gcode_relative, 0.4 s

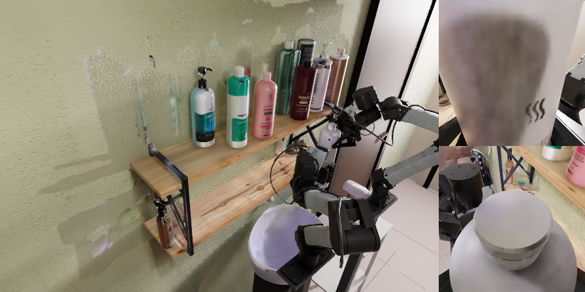R 157 -17 770, 31 83 -46, 94 -35 0, 69. L 157 -12 676, 16 -99 -1, -99 -16 1, 68. Camera -312 861 1325, 66 -52 -54, -62 -79 1

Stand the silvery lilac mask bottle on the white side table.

T1 G91 G1 X1.4 Y-0.7 Z0.0 A-0.1 B-0.1 C-0.4 S27.2
T2 G91 G1 X0.0 Y0.0 Z0.0 A0.0 B0.0 C0.0 S27.8
